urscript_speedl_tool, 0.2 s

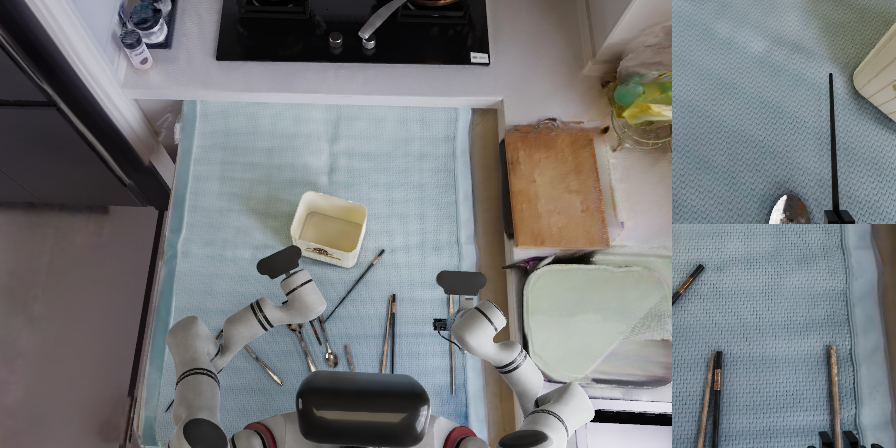R 241 1296 236, 1 98 17, 100 0 -3, 13. L -100 1322 298, -7 98 16, 91 0 42, 5. Camera 1385, -1 94 35, 100 1 0

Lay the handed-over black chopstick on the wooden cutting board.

speedl(in_tool([0.000, 0.000, 0.000, 0.00, 0.00, 0.00]), a=5) # right
rq_move(205) # right
speedl(in_tool([-0.097, 0.029, -0.032, -0.22, -0.03, 1.28]), a=5) # left
rq_move(255) # left
